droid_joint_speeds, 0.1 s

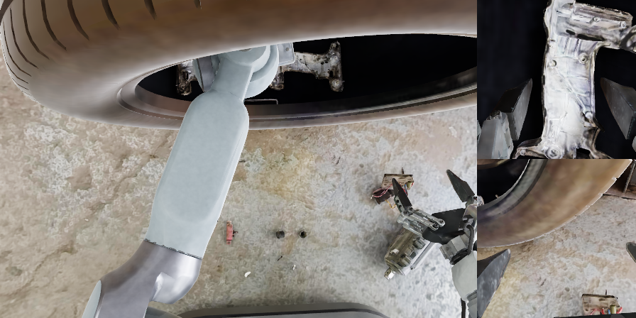R joints -113 72 28 122 12 -14 3, 304 -212 213, 81 11 -58, 13 -99 -2, 101. L joints 42 -84 -6 -66 70 33 64, 529 122 60, 27 3 -96, -93 -24 -27, 64. Camera 304 201 849, 4 -16 -99, -1 -99 16

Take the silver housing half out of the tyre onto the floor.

[0.00, 0.00, 0.00, 0.00, 0.00, 0.00, 0.00, 0.00, 0.00, 0.01, 0.01, 0.00, -0.01, 0.00, 0.00, 0.77]
